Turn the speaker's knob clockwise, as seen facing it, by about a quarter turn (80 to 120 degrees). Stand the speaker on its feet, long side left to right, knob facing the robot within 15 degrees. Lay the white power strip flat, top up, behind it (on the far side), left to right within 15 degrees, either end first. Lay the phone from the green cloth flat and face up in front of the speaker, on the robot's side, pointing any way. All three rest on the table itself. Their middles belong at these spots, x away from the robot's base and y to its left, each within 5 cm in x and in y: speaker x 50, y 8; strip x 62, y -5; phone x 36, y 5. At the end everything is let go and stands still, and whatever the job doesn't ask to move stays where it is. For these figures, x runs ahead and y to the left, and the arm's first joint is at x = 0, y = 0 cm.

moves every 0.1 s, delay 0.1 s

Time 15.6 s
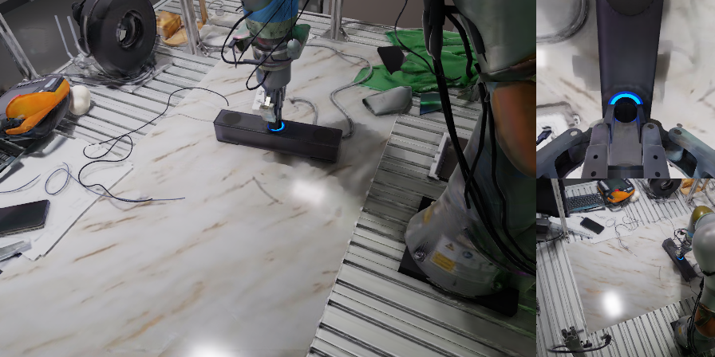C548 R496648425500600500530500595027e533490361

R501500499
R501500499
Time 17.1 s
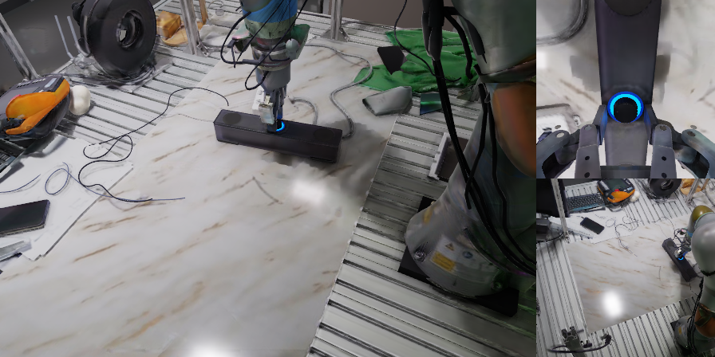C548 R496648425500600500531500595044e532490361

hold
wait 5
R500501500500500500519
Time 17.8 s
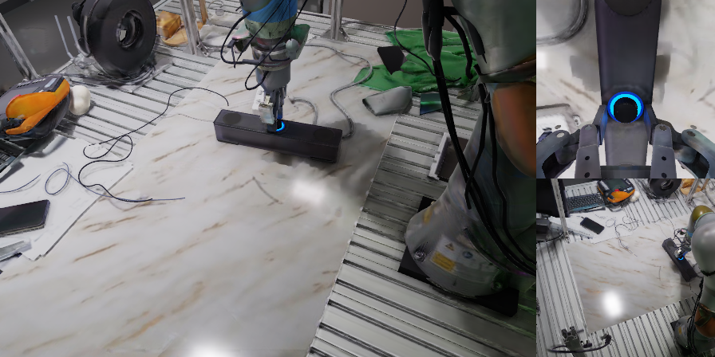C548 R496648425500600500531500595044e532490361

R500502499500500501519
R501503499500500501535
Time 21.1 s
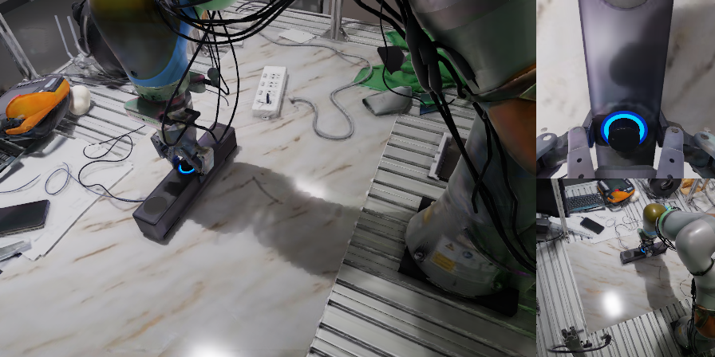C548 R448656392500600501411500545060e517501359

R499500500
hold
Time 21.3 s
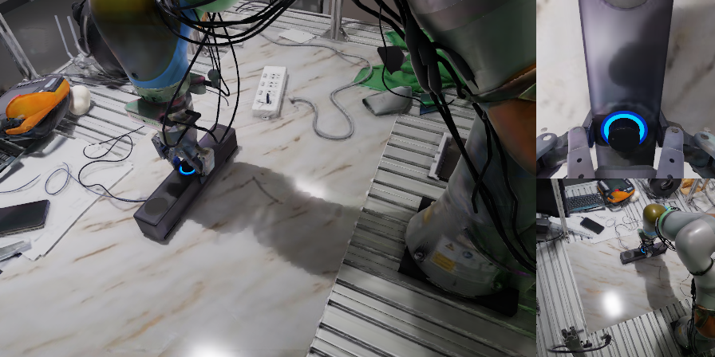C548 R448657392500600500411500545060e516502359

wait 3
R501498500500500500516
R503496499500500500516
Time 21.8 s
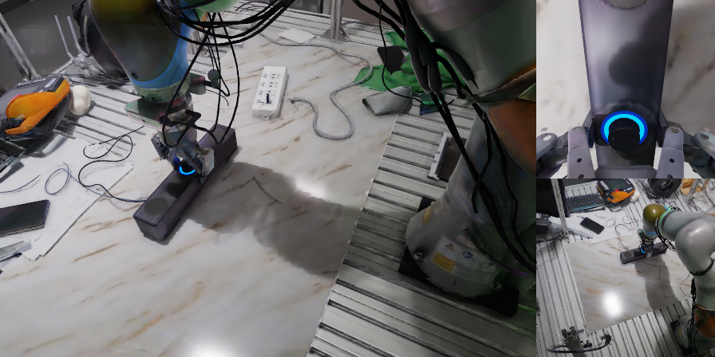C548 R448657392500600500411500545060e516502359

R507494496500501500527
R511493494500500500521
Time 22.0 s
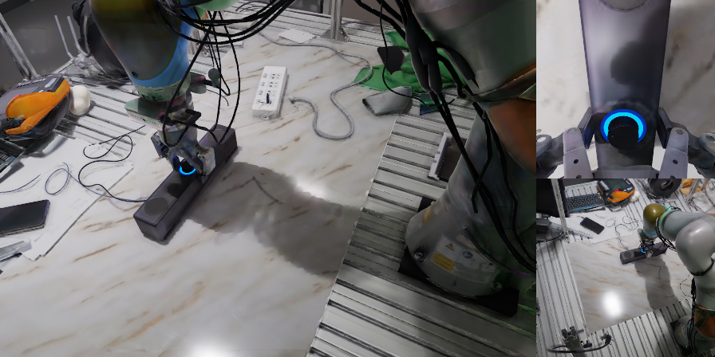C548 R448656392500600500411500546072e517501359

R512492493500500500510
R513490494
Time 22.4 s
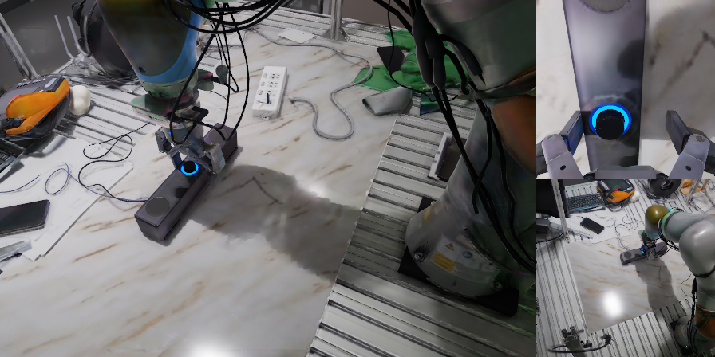C548 R453653389499600500411499546087e521497357

R517490492
R518491492
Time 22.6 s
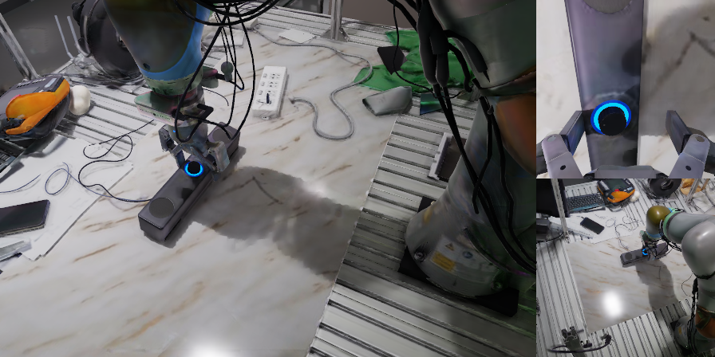C548 R455651388499600500411499546087e524495356

R518493491
R519495491
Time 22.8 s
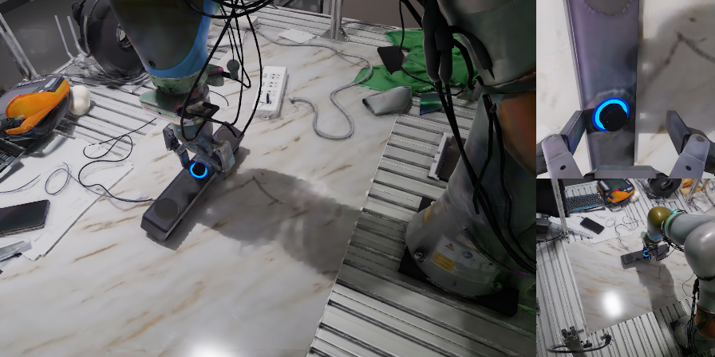C548 R457649387499600500411499546087e526493355

R519497491
R520498491
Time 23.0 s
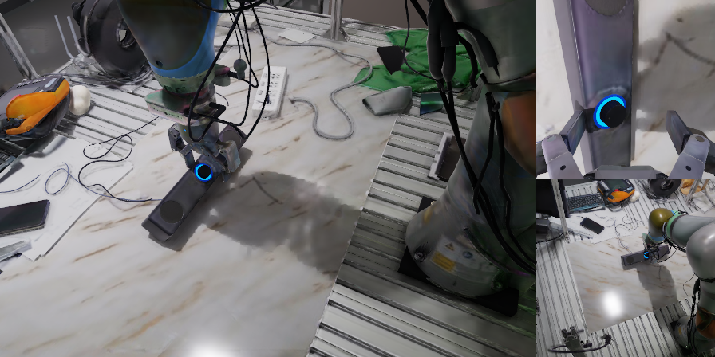C548 R461648385499600500411499546087e529491354

R519496492
R518493492
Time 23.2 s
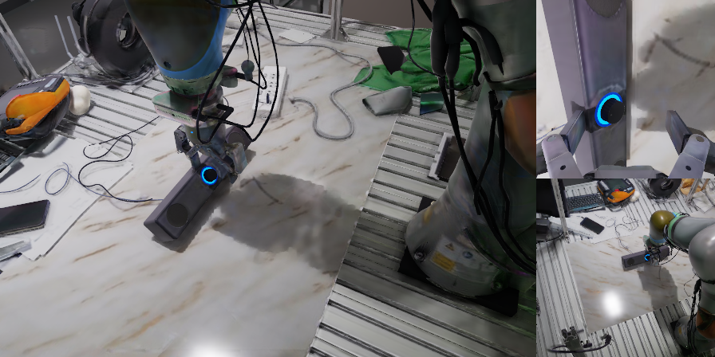C548 R465648383499600500411499546087e532489353

R513485494
R509479496
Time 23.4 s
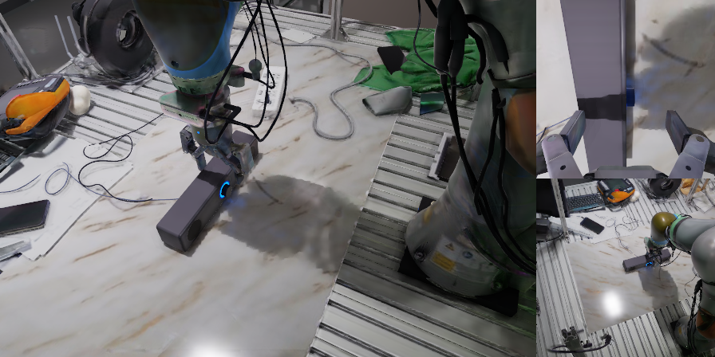C548 R468646381500600500411500546087e535487352

R504485498
R502495500
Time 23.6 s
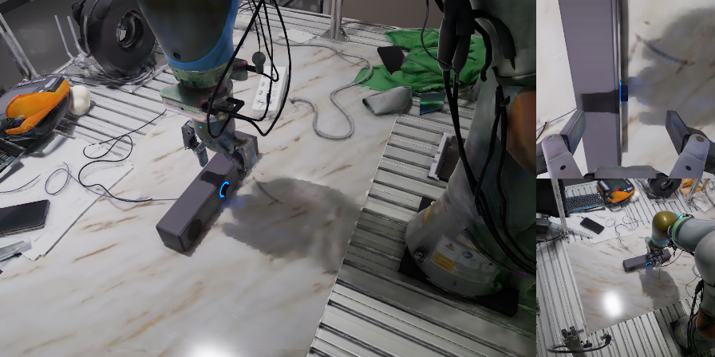C548 R469642381499600500411499546087e538486351

R503500500
R502500500
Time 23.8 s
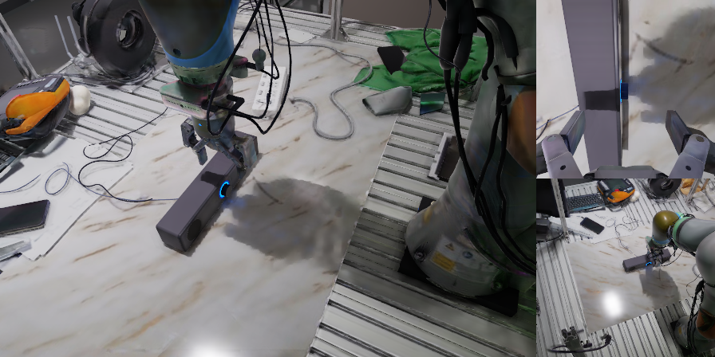C548 R469641380499600500411499546087e539485351

R502500500
R502501500
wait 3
R502494506
R504488512500499500500
R505488532500497500500
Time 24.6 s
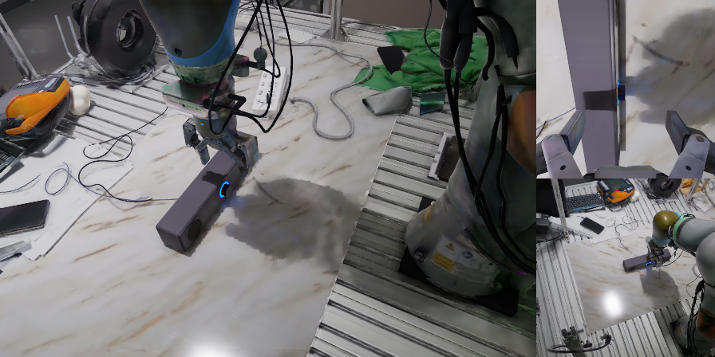C548 R471641381500600500411500545087e539485351

R508492548500496500500
R512499561500497500500
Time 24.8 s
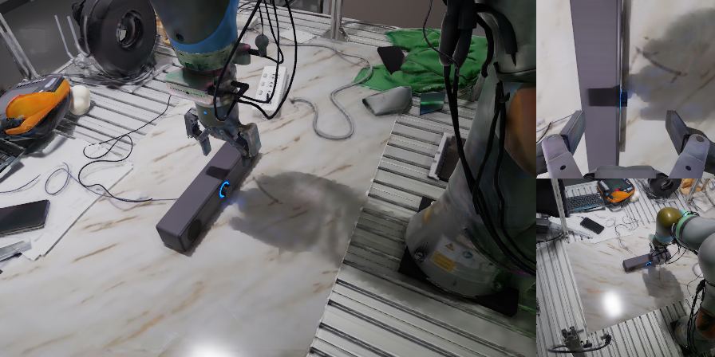C548 R472638388500600500409500542087e540485353

R515504564500496500500
R516506565500496500500
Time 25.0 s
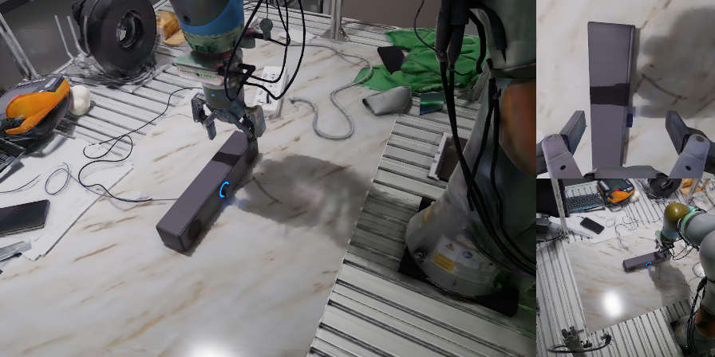C548 R474638399500600500407500538087e540486358

R516507565500497500500
R516507565500497500500
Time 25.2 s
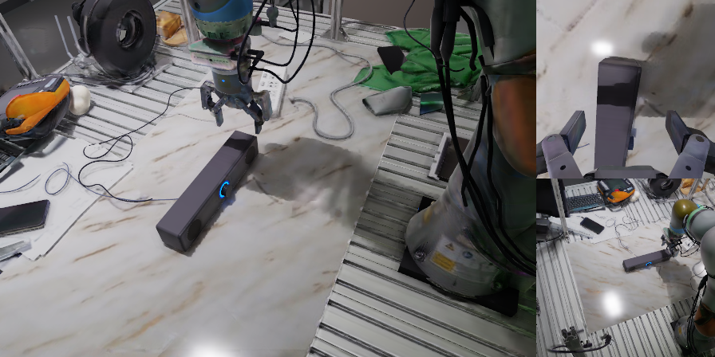C548 R477639412500600500406500533087e539487363

R516507565500497500500
R516507565500496500500
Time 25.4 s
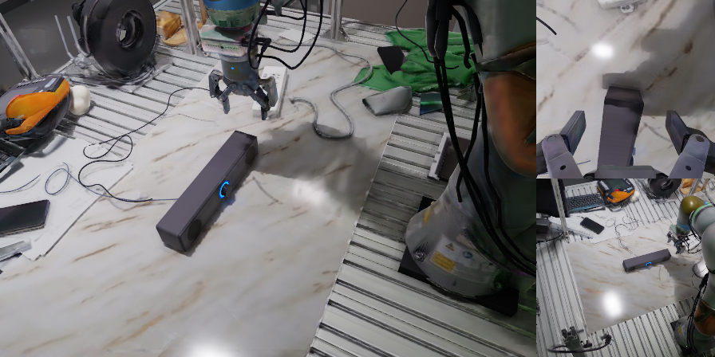C548 R480640424500600500405500530087e537489369

R516508565500496500500
R516508565499496500500
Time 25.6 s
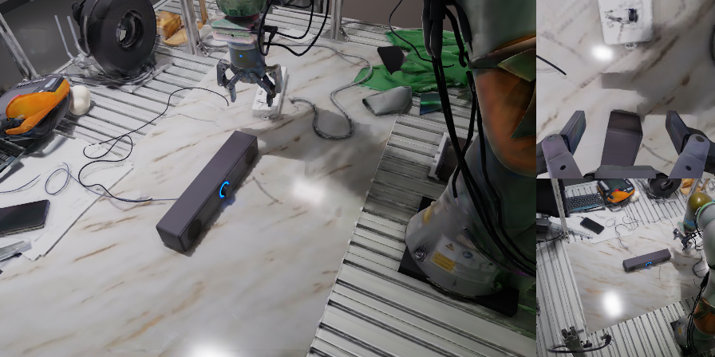C548 R484641437500600501403500526087e536492376

R516508564499496500500
R515509564500496501500
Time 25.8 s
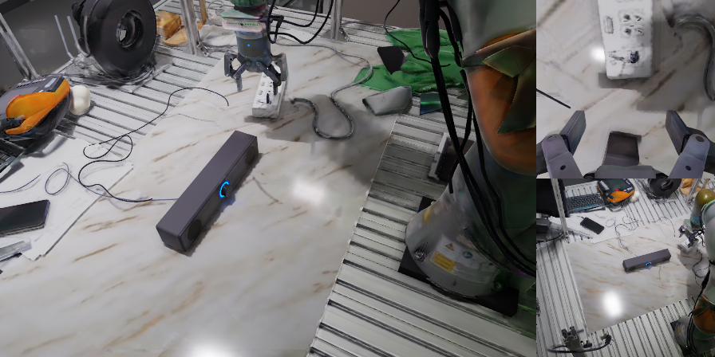C548 R486642446501600500403500523087e536495381

R514510561500496501500
R513514552500497500500
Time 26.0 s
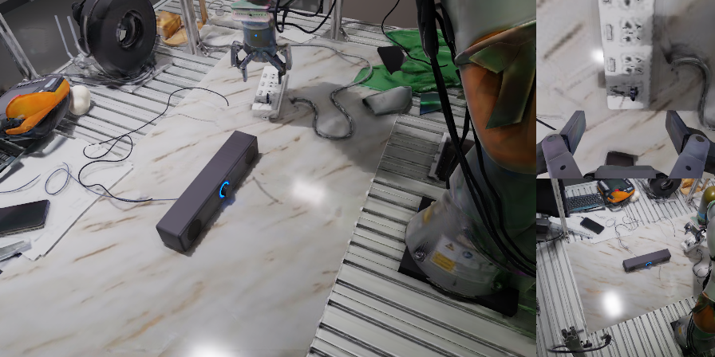C548 R490643462500600500402500518087e535500390

R510517544500497500500
R505522524
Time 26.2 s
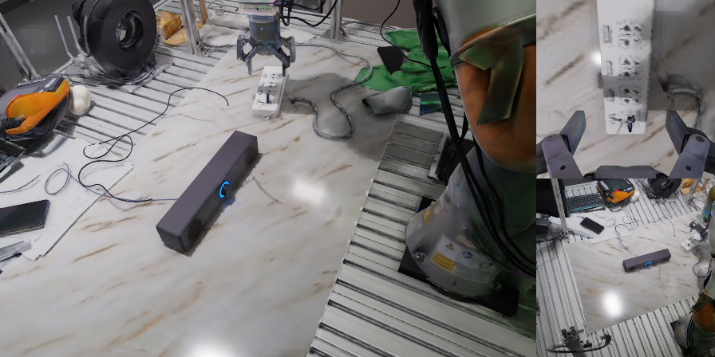C548 R492645472500600501401500516087e535504397

R502525510
R499517501
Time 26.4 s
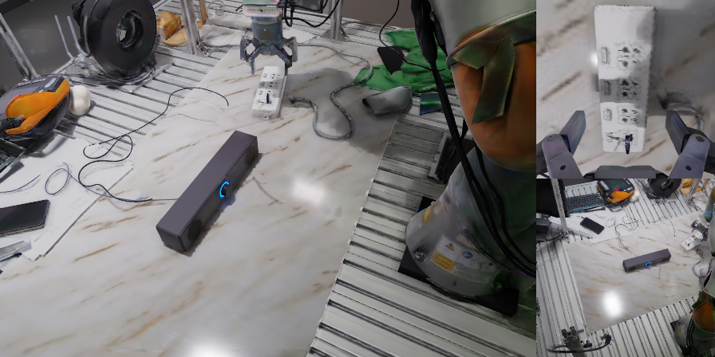C548 R493649476500600501401500515087e534508400

R499507500
hold
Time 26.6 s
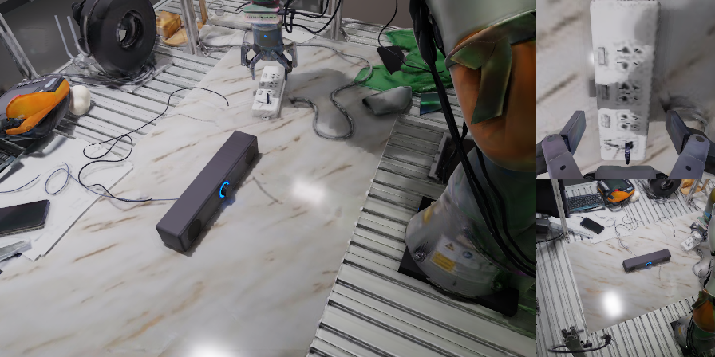C548 R493652476501600500401500515087e534509401

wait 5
R500508500
R500515500
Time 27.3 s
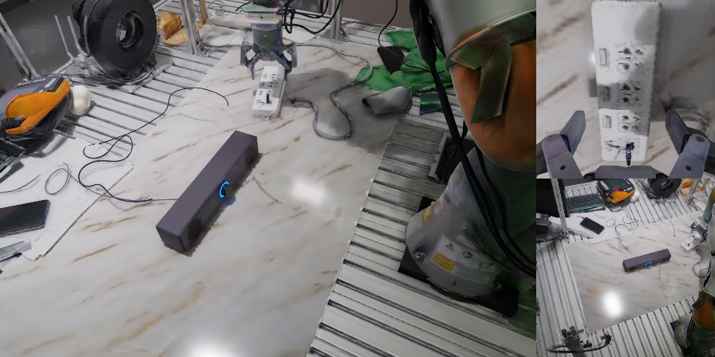C548 R493653476500600501401500515087e534509402

R501521498
R501522497
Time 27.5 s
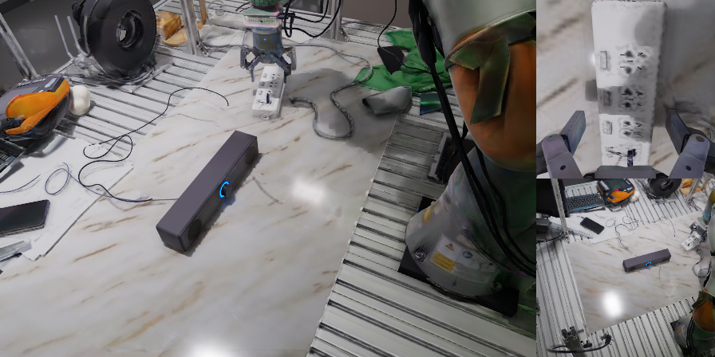C548 R493656477500600501401499515087e533511403

R501519497
R501514498
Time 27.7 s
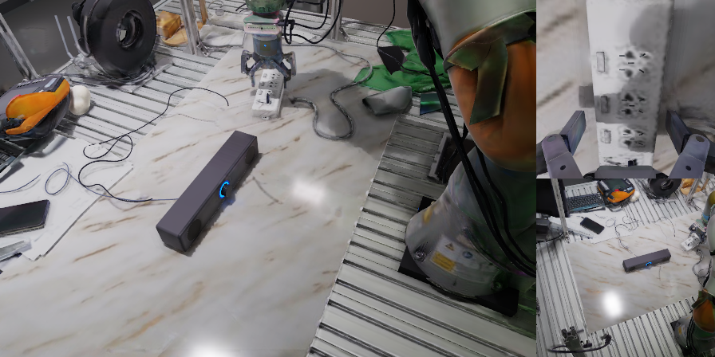C548 R493659477500600501401500515087e532512404

R501508499499500500460
R501503499499500500460
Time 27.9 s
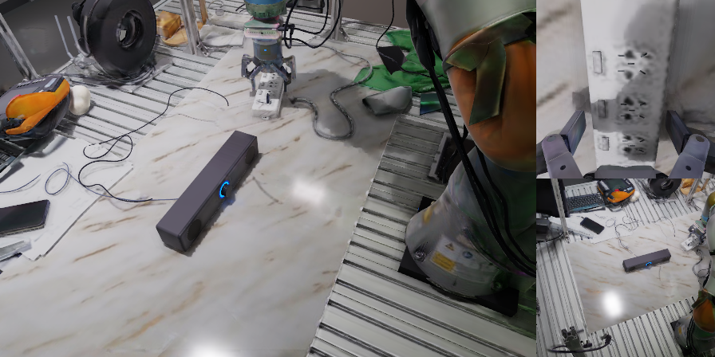C548 R493662476500600500401500515086e532514405

R501500500500500500460
R501500499500500500460
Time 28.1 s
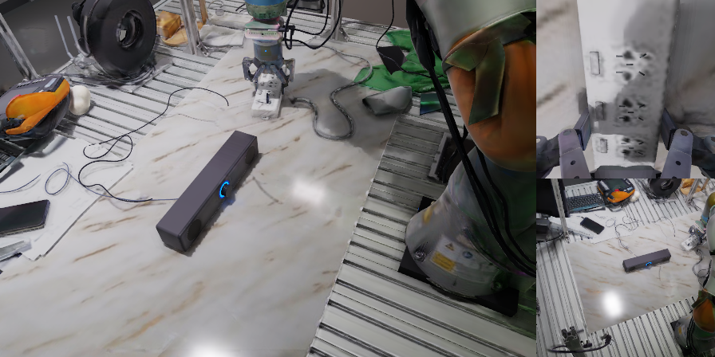C548 R493662476500600500401500515071e532514405

R500500499500500500460
R500500499500500500460
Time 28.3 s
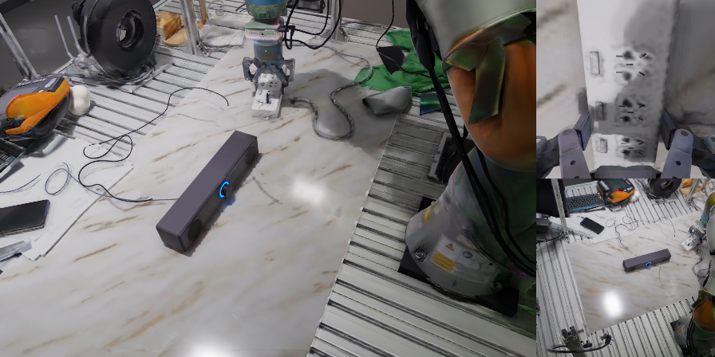C548 R493662476500600500401500515071e532514405

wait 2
R500489499
R500478499
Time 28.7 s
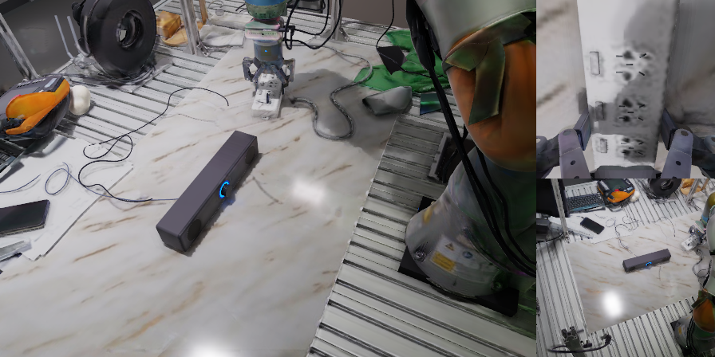C548 R493662476500600500401500515071e532514405

R493462496500502500490
R488452492
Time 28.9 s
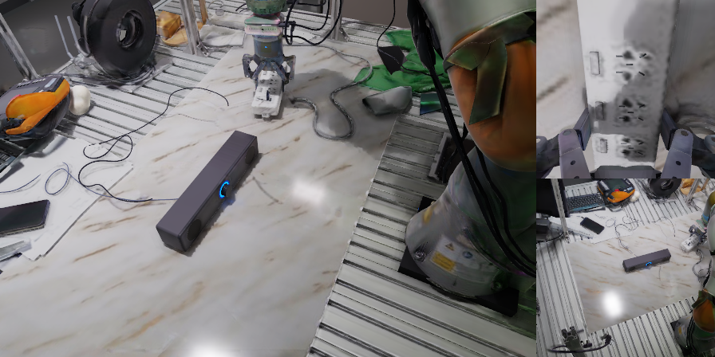C548 R493658475500600499401500516071e533511403

R474455480502504500490
R465462469502506500490
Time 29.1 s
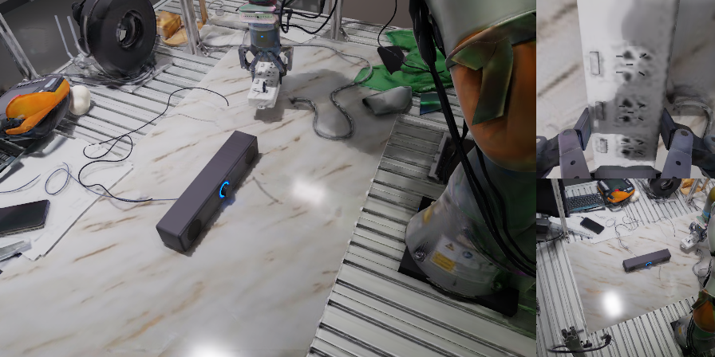C548 R490649472500600499402501519071e533508399

R457478454501506500490
R454488451501508500490
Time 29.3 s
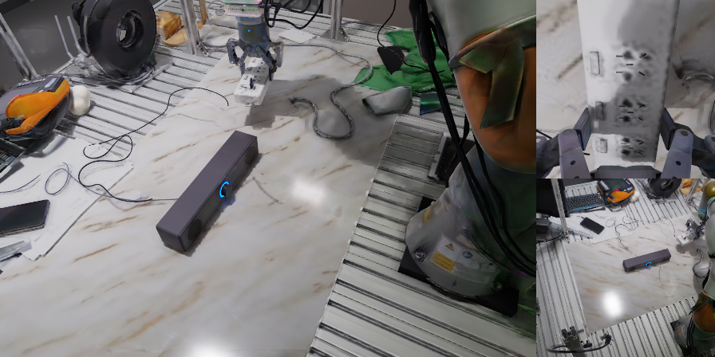C548 R483643465500600500403500524071e531504393

R453495448500508500490
R452497448500507501490
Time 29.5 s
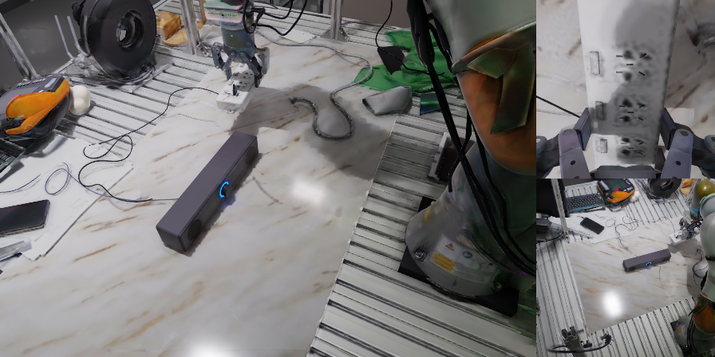C548 R474642455500600500405500531071e528503387

R454501448500507500490
R454503449501508500490
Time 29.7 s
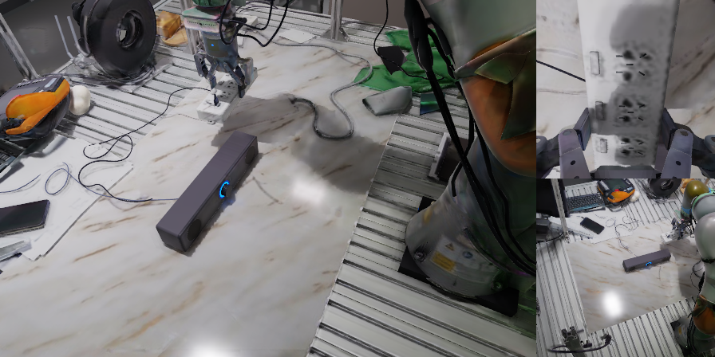C548 R465642445500600499407500537071e525503382

R460511457501506500490
R467518465500504500490
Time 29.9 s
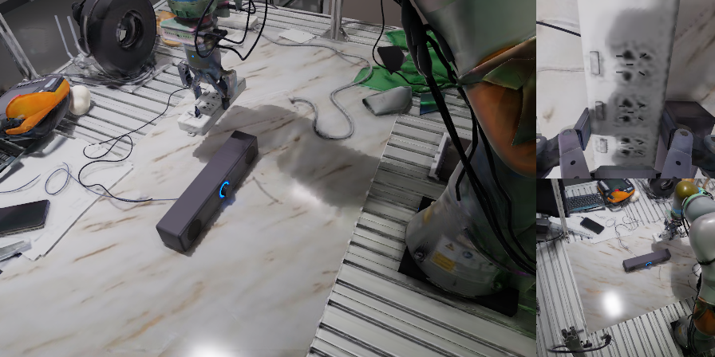C548 R456643435500600500410500543071e521504377

R482531481
R492540491
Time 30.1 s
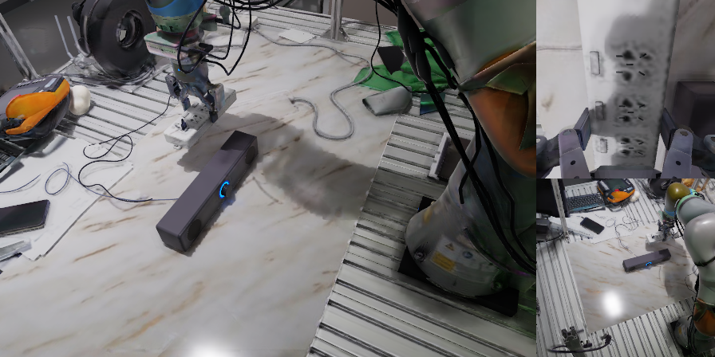C548 R452645430500600500411500545071e518505375

R500537497
R501530497
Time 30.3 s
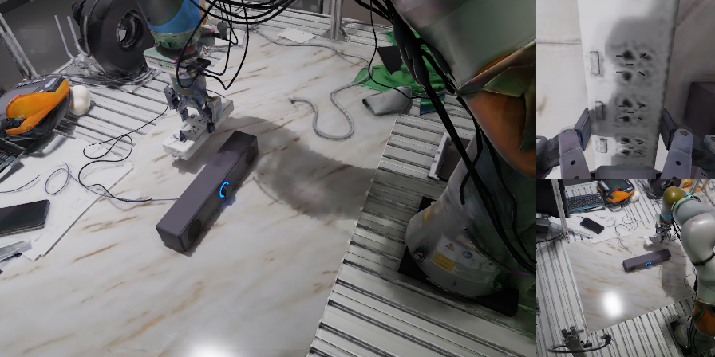C548 R449654428500600500411500545071e514509375

R500520499
R500515500
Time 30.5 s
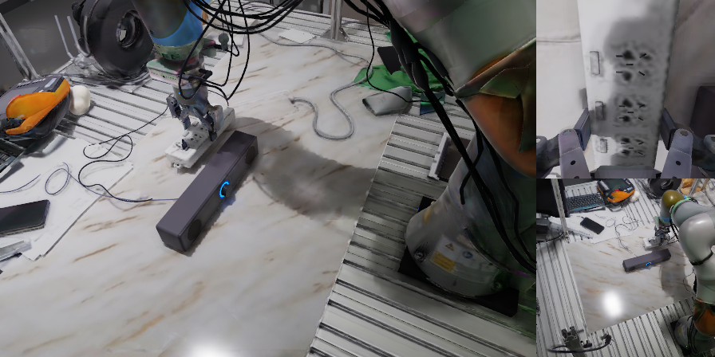C548 R449659428500600500411500545071e513511376

R500508500
R500503501
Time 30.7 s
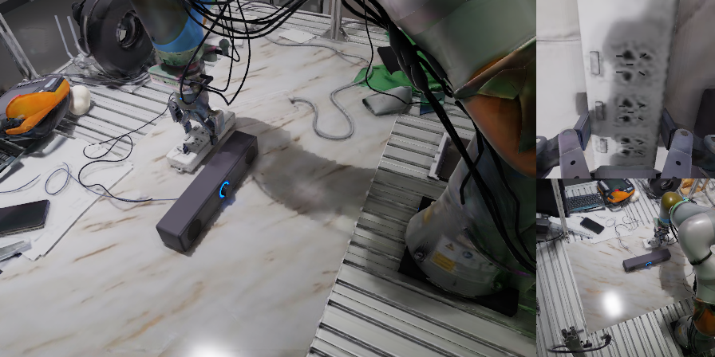C548 R450662427500600500411500545071e512512377

hold
hold
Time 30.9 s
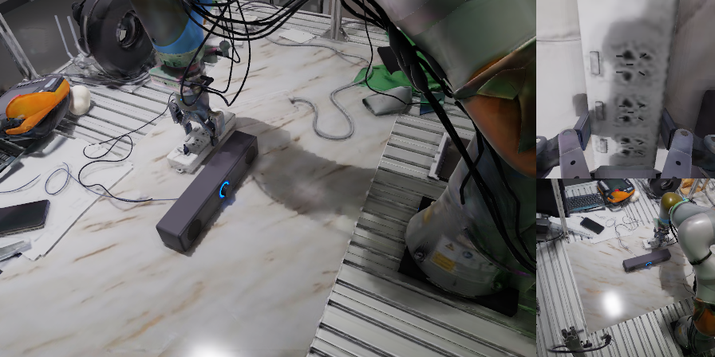C548 R450662427500600500411500545071e511513377

hold
hold
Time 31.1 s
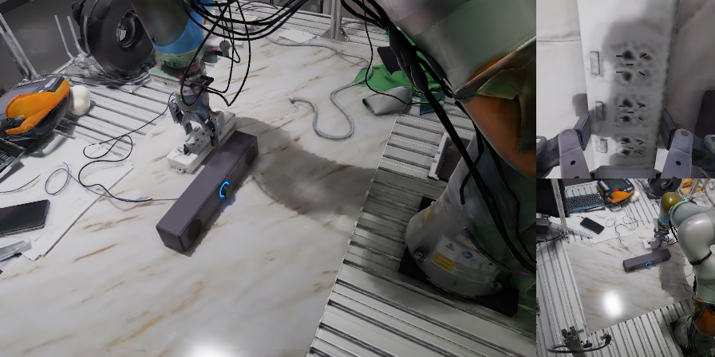C548 R450662427500600500411500545071e512513377

hold
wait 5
R500497500500501500515
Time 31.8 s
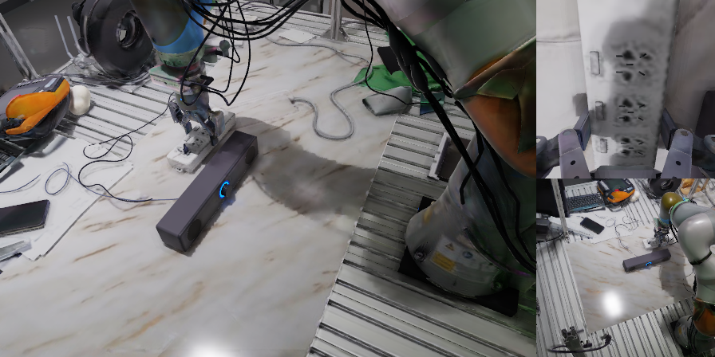C548 R450662428500600500411500545071e512513377

R500494500500501500515
R503481502500500500516
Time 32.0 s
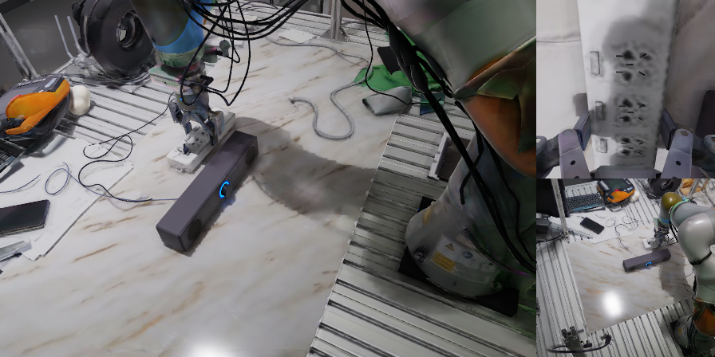C548 R450662428500600500411500546074e512513377

R506470504500500500510
R523473518501498500500
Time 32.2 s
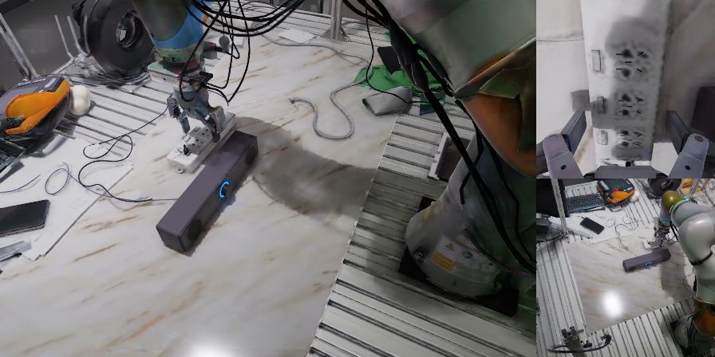C548 R450658427500600499411500545087e513511376

R540482529501496500500
R555491537500496500500
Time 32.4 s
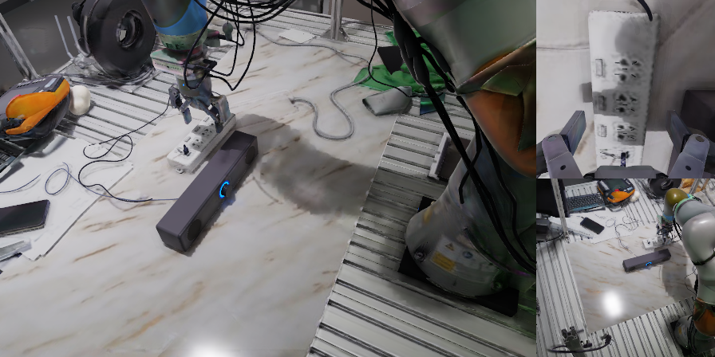C548 R454654431500600500409500542087e517507377

R558494539500496500500
R560497539500496500500
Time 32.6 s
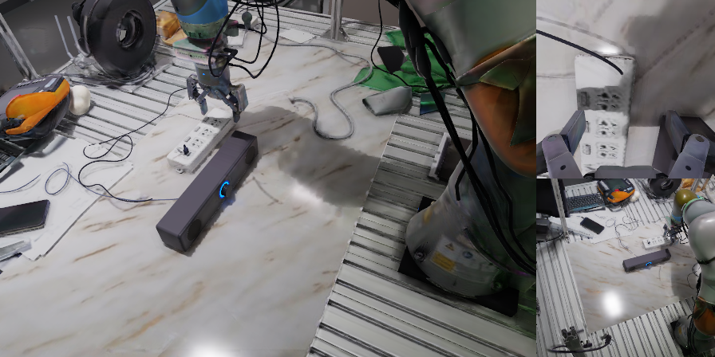C548 R465652438500600500408500539087e522504380

R558498538499496500500
R559498538499496500500
